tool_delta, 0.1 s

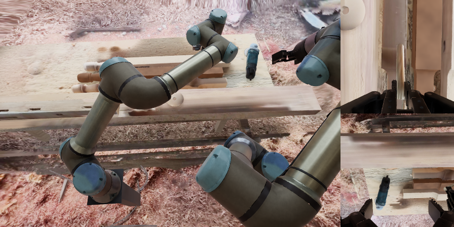R 445 595 558, -3 89 46, -100 -2 -3, 88. L 172 843 761, -8 100 -2, -5 2 100, 15. Camera 1017, -2 88 48, 100 2 0

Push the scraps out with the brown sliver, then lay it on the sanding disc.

L547424527501527499486
